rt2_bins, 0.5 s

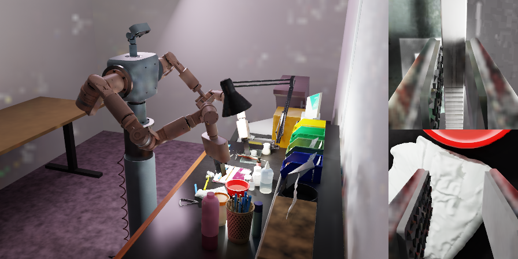R 555 -247 135, 16 20 -97, 80 -60 1, 26. L 588 191 51, 29 -34 -89, 5 -93 37, 11. Camera 941 -1678 880, -32 88 -34, 94 34 0

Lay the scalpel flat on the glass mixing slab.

0 128 128 128 128 128 128 173 141 131 106 125 125 117 255
